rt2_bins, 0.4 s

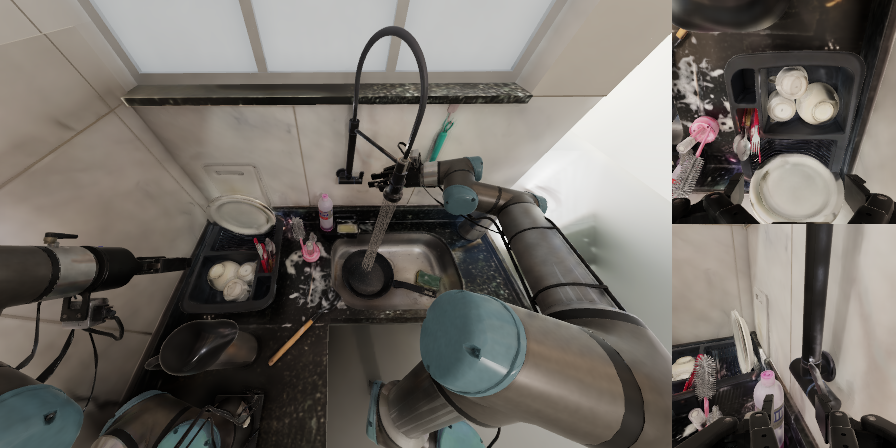R 713 -172 374, 31 86 -41, 94 -34 0, 40. L 369 371 424, 46 1 -89, -1 100 0, 88. Camera 176 -30 853, 58 0 -82, -1 -100 0

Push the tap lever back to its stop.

0 128 151 129 128 128 128 140 128 128 128 128 128 128 0
